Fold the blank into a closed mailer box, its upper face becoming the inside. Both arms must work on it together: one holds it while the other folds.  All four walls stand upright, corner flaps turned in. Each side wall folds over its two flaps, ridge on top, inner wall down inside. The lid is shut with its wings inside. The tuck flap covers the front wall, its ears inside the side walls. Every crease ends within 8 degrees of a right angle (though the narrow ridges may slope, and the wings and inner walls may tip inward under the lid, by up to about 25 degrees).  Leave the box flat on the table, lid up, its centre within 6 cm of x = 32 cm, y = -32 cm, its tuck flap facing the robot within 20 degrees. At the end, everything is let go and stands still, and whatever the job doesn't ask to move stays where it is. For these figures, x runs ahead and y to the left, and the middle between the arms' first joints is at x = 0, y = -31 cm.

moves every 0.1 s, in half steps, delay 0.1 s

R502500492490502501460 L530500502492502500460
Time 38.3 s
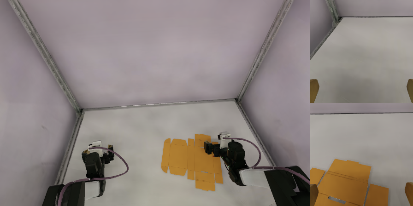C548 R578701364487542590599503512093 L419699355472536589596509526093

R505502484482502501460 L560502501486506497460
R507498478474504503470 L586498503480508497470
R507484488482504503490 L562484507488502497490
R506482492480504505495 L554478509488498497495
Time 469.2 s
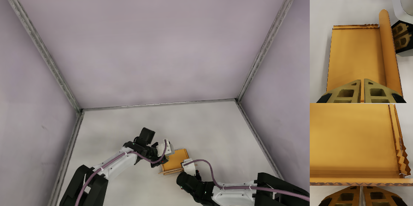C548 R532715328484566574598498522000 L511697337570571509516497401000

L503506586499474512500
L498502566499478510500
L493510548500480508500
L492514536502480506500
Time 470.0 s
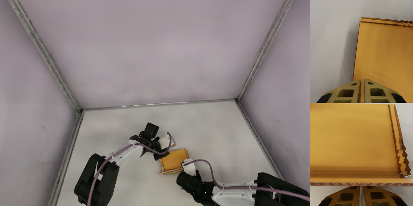C548 R532715328484566574598498522000 L513704349562577516530496405000

L500510528506486502500
L501514526504486502500
L501518524504486504500
L501512520504490502500
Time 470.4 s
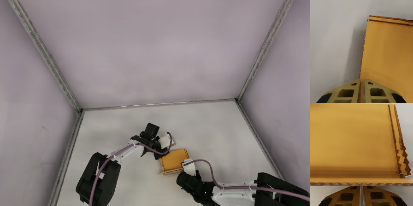C548 R532715328484566574598498522000 L512706351561577519533497406000

L501506518504492502500
L501502514504492502500
L501500514504492500500
L501500514504492500500
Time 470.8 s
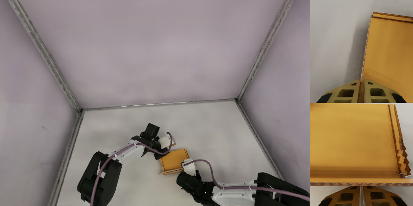C548 R532715328484566574598498522000 L512707352560578519535497406000

L503500514504494500500
L503500512504496500500
L502500508
L502498504
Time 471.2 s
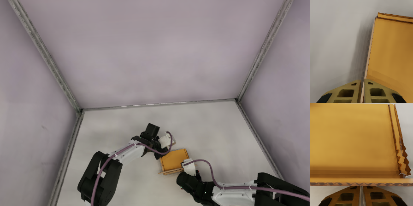C548 R532715328484566574598498522000 L512708353559578522537498407000

L504496502
L504496500
hold
hold
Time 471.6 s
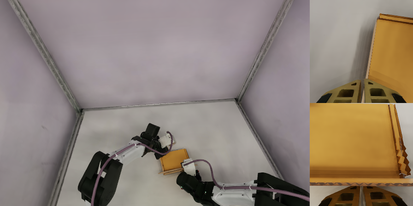C548 R532715328484566574598498522000 L512708354559577522537499407000

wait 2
L500502502
L500508502
L500512504
L498518504
L498518502
L498516500
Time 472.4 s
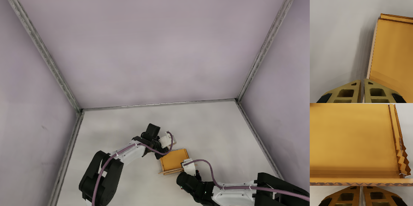C548 R532715328484566574598498522000 L513709354559577523537499407000

L496514500
L496516498
L494518496
L494520496
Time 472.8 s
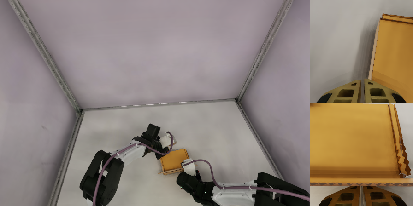C548 R532715328484566574598498522000 L513709355560577523537499407000

L494520496
L494520498
L494518496
L494518496
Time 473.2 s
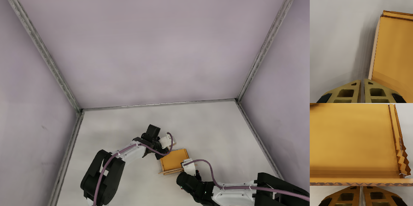C548 R532715328484566574598498522000 L513711355560577523537499407000

L494518496
L492518494
L492518494
R500500502 L492516492
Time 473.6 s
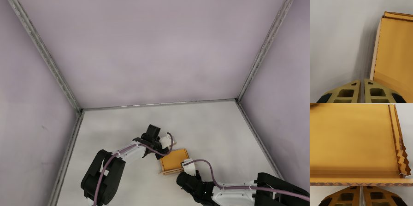C548 R532715328484566574598498522000 L513711355560576524537500407000

L492516492
L492516492
R500500504 L492516492
L492516492496500504500
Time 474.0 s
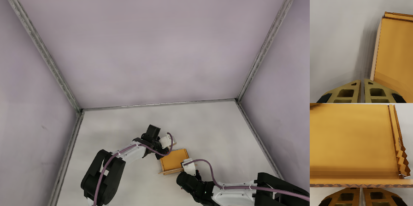C548 R532715329484566574598499522000 L513711355560576524537500407000

R498500504 L492516492494500504500
R498500504 L492516492494500504500
R498498506 L493514490494500504500
R498498506 L493514490494500504500
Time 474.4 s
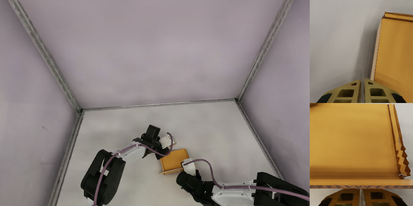C548 R532715329485566574598498522000 L513711356560576525537501407000

R496498506 L495514490494500504500
R496496504 L495514490494500504500
R496496504 L495514490494500504500
R496496504 L494512492
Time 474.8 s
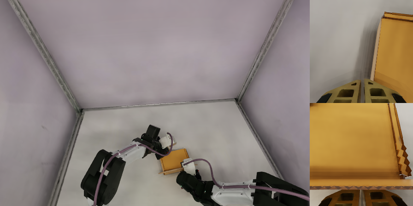C548 R532715329485566573598498522000 L513711356560576525537501407000

R496494504 L494512492
R496496504 L494512492
R496496504 L496512492
R496496504 L496512492
R496496504 L496512492
R496496504 L494512494
R496496502 L494512492
R496496502 L494512492
R496496502 L494512492
R498494496 L494512492
R498494492 L494512492
R503490482 L494512492
R508488472 L494512492
R526486469502488502500 L494512492
R542486464502476500500 L494512492
R558500463502468496500 L494512492
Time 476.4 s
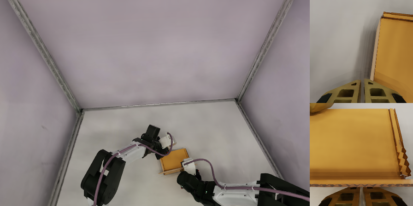C548 R532712328481564574597501524000 L513711356560576525537500407000

R554510465500466492500 L494512492
R540514468498468492500 L496512492
R524516471496474494500 L494512492
R519516473496476496500 L494512494
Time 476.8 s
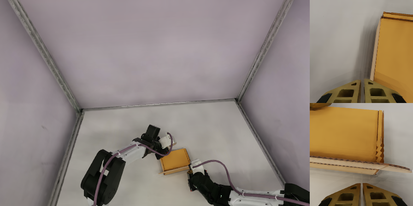C548 R539710326472562573593500536000 L513711356561576525537500407000

R522520471496478496500 L494512494
R528520469496478494500 L494512494
R526518469496478496500 L494512494
R526518469496478496500 L494512492
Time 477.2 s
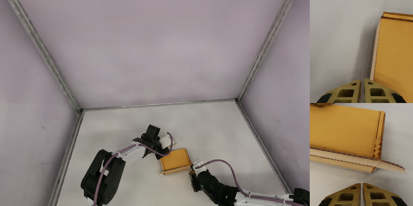C548 R541710325466562571590500543000 L513711356561576525537500407000

R522520469494480496500 L494512492
R516522469494484496500 L496512492
R512526471494488496500 L494512492
R514530471492490494500 L494512494
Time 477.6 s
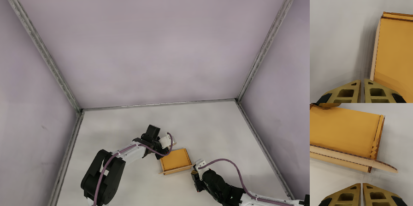C548 R542708325462560570588500548000 L513711356561576524537500407000

R513528473492492494500 L494512494
R513526475492494496500 L494512494
R513522479494496496500 L494512494
R509518484494498496500 L494512494
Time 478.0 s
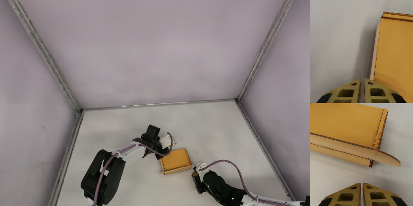C548 R543710324461561568586499550000 L513711356561576524537500407000

R504510492 L494512494
R502508494 L494512494
R502506496 L494512492
R502506496 L494512494
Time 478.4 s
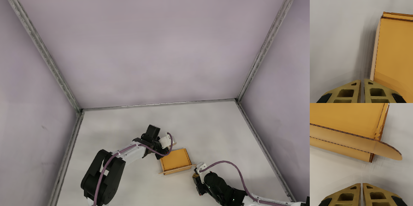C548 R544711322461563567586499551000 L513711356561576524537500407000

R502504498 L494512492
L494512494
L494512492
L494512494
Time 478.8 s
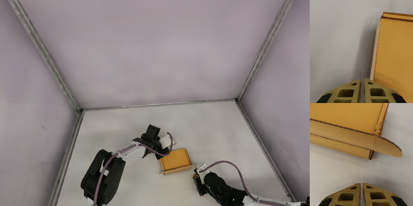C548 R544712322462564567586499551000 L513711356561576524537500407000

L494512494
R502480506492494496500 L494510494
R505464510484490491500 L496512492
R505444516479484487500 L496512492
R505440516475480483500 L494512494
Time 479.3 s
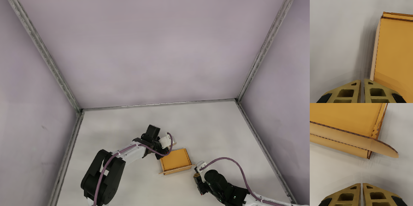C548 R545709323462567564585499552000 L513711356561576524537500407000

R508464502473468479500 L494512494
R508482492475460479500 L494512494
R507492488477454481500 L494512494
R501490490481450483500 L494512494
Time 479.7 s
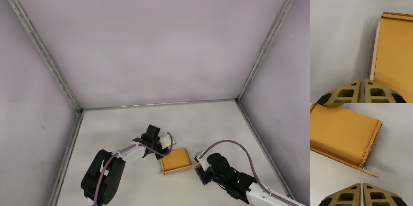C548 R546700327460574554580499561000 L513711356561576524537500407000

R496482496483450485500 L494510494
R494476498485448487500 L494512494
R480482497488444491540 L494512494
R468492492492440496540 L494512494
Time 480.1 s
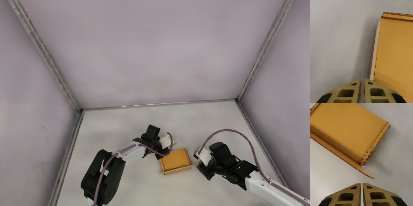C548 R547697329457580541568499574000 L513711356561576524537500407000

R461500488492438498526 L494512494
R458498492494438500500 L494510494
R456492498496438502500 L494512494
R456490500498438504500 L496512492
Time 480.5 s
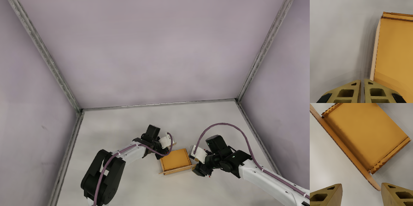C548 R542696329450583525545500589040 L513711356561576524537500407000

R458498494498438504500 L494512492
R461504488496440504500 L494512494
R463512484494440502500 L494512494
R461514482494440502500 L494512494
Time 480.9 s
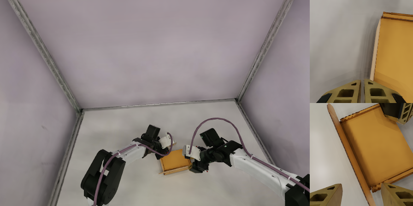C548 R536695330445583511519499598040 L513711356561576524537500407000

R471520480494454504500 L494512494
R481524477494470504500 L494512494
R487518475492482504500 L494512494
R489522477492488504500 L494512494
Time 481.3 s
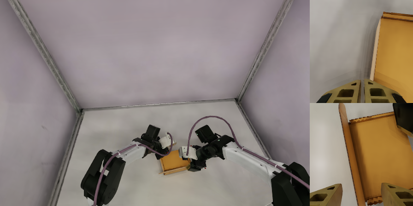C548 R532697331444583501498497600040 L513711356561576524537500407000

R491528477490490503500 L494512494
R491534475488492501500 L494510494
R491538477490494501500 L494512492
R489536481492494504500 L494512494
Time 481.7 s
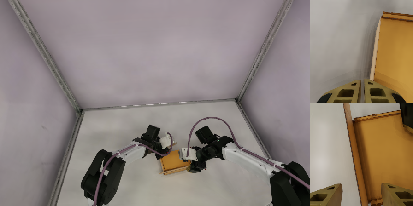C548 R533699330444583498495499600040 L513711356561576524537500407000

R489534485492494504500 L494510494
R487528489494494504500 L494512494
R486522491494496504500 L494512494
R489518489494496504500 L494512494
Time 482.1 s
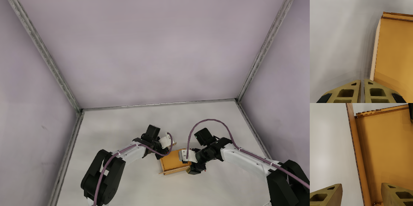C548 R533702329444583498495500600040 L513711356561576524537500407000

R489516489494496504500 L494512492
R491516487494496504500 L494512492
R491516487492496504500 L494512494
R493514488492496504500 L494512494
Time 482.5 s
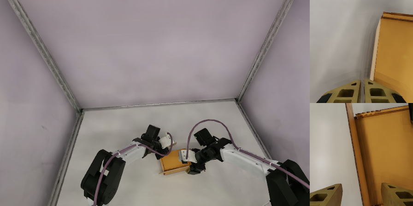C548 R532703329444583497495500600040 L513711356561576524537500407000

R494508494496496504500 L494512494
R496502496 L494510494
L494510494
L494512494
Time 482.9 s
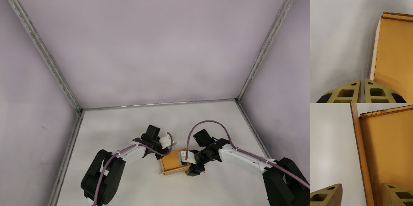C548 R531704328443582494493502600040 L513711356561576524537500407000

L494512492
L494512494
L494512494
R502498494 L494510494
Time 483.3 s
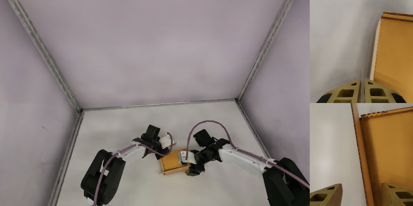C548 R531704328442582494493502600040 L513711356561576524537500407000

R503496488 L494512494
R503498484 L494512494
R503494486 L494512494
R503490488 L496512492
R502484492506504502500 L494510494
